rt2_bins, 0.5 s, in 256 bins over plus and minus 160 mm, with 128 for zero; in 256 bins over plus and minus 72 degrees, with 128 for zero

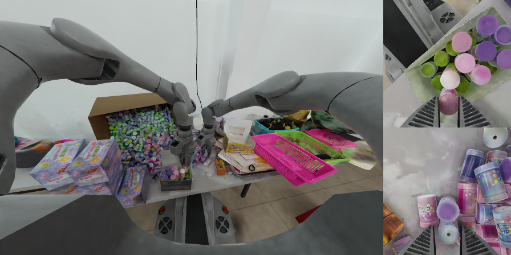R 324 -89 43, 1 -1 -100, 68 74 0, 37. L 178 50 113, -3 0 -100, 53 85 -1, 27. Base. Camera -241 24 603, 86 -1 -50, -1 -100 0

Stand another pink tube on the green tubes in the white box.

0 127 129 128 128 128 128 174 126 128 121 128 129 127 203 128 128 128
